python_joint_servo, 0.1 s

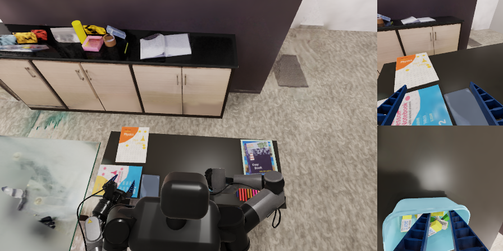R joints -63 -68 87 -128 144 -62 79, 326 -167 60, 34 10 -94, 91 24 35, 29. L joints 53 13 27 -134 -68 -42 -9, 247 312 206, 93 -27 -26, -28 -96 1, 101. Camera -110 -42 1379, 53 1 -85, 5 -100 1
right.servo_j([-1.092, -1.182, 1.524, -2.242, 2.516, -1.074, 1.373])
right.gripper.move(0.029)
left.servo_j([0.917, 0.226, 0.467, -2.340, -1.184, -0.737, -0.164])
left.gripper.move(0.101)

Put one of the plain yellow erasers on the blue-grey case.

right.servo_j([-1.088, -1.173, 1.526, -2.236, 2.530, -1.081, 1.377])
right.gripper.move(0.003)
